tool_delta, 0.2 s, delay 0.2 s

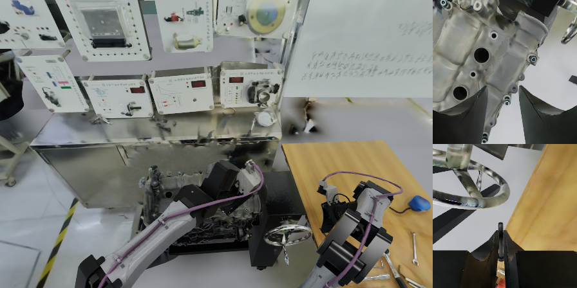R 385 799 339, -41 88 23, 87 29 40, 5. L 49 649 380, 51 68 53, 55 21 -81, 36. Camera 888, -1 72 70, 100 1 0

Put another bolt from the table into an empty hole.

R544478480505515540495 L523506490492517520501
